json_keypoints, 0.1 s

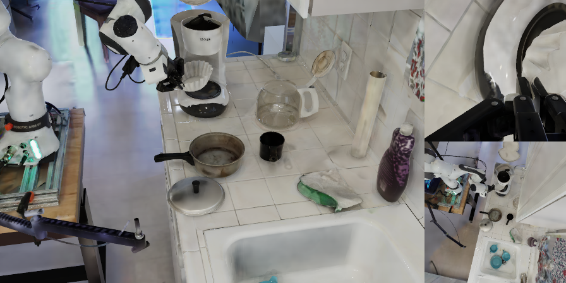R 488 21 123, 45 41 -80, 62 50 60, 3. Camera 351 -1324 870, 14 80 -59, 98 -18 0
{"arm": {"points": [433.7, -27.8, 218.2, 480.3, 15.2, 115.6, 494.7, 26.9, 129.7]}}

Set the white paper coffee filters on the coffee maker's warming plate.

{"arm": {"points": [464.8, -8.6, 203.7, 513.0, 31.1, 100.8, 525.5, 41.4, 112.6]}}
